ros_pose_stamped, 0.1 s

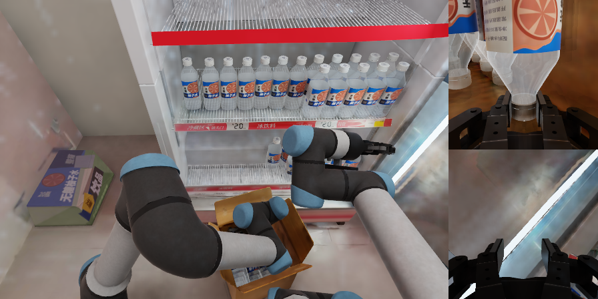R 352 -457 717, 10 -94 -32, 68 30 -67, 40. L 327 -37 244, 1 56 -83, -19 81 55, 23. Camera -59 0 1216, 67 -3 -74, -7 -100 -2
right_pose: {position: {x: 0.3524, y: -0.4572, z: 0.7165}, orientation: {x: 0.271, y: 0.767, z: -0.524, w: 0.252}}
right_gripper: {position: 0.0401}
left_pose: {position: {x: 0.3268, y: -0.0365, z: 0.2445}, orientation: {x: -0.089, y: 0.951, z: 0.292, w: 0.034}}
left_gripper: {position: 0.0229}

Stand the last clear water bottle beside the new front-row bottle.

right_pose: {position: {x: 0.3524, y: -0.4573, z: 0.7165}, orientation: {x: 0.271, y: 0.767, z: -0.524, w: 0.251}}
right_gripper: {position: 0.0402}
left_pose: {position: {x: 0.3282, y: -0.0503, z: 0.2702}, orientation: {x: -0.095, y: 0.967, z: 0.235, w: 0.026}}
left_gripper: {position: 0.0000}
